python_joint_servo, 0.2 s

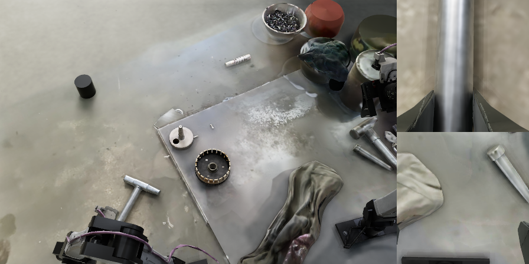R joints -11 86 110 -87 -6 -10, 279 -373 307, 46 2 -89, 1 -100 -2, 87. L joints 65 109 52 -53 59 113, 218 493 8, 70 -52 -48, -59 -81 0, 25. Camera -193 311 1219, 50 -13 -86, -24 -97 0
right.servo_j([-0.187, 1.504, 1.914, -1.511, -0.106, -0.173])
right.gripper.move(0.087)
left.servo_j([1.136, 1.901, 0.915, -0.931, 1.030, 1.966])
left.gripper.move(0.025)

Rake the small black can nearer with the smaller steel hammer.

left.servo_j([1.130, 1.903, 0.912, -0.926, 1.010, 1.956])
left.gripper.move(0.000)
